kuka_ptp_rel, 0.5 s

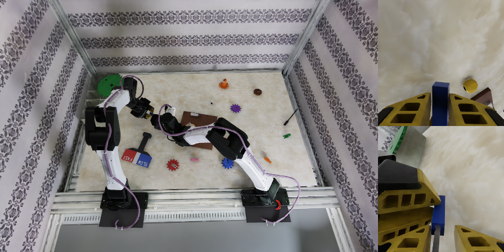R joints 55 136 85 29 13 56, 393 187 59, 70 61 -38, 19 -67 -72, 20. L joints 0 116 85 -46 24 -55, 421 217 60, 18 -40 -90, 72 -57 40, 14. Camera -177 22 957, 50 0 -87, -2 -100 -1

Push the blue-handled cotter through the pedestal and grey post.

R: PTP_REL {A1 0.01, A2 0.06, A3 -0.06, A4 0.01, A5 -0.01, A6 0.01}
R: GRIP(20.0)
L: PTP_REL {A1 -0.05, A2 -0.16, A3 -0.20, A4 0.23, A5 -0.21, A6 -0.11}
L: GRIP(0.0)
